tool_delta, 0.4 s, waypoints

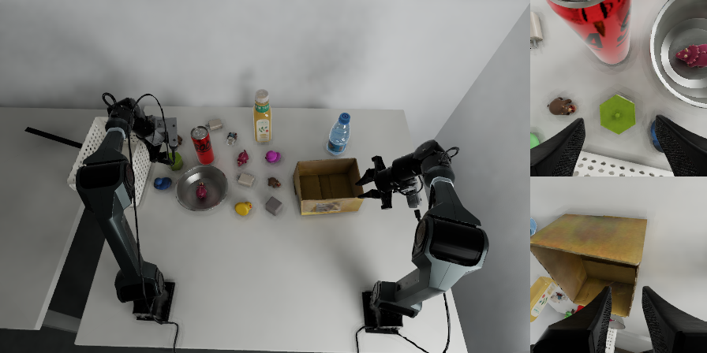R 269 804 447, -50 85 15, 8 22 -97, 35. L -320 842 613, 27 96 13, 15 9 -98, 77. Camera 939, -1 85 52, 100 1 0

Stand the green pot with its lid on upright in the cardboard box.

R507512523484505507499 L491489531504500499499
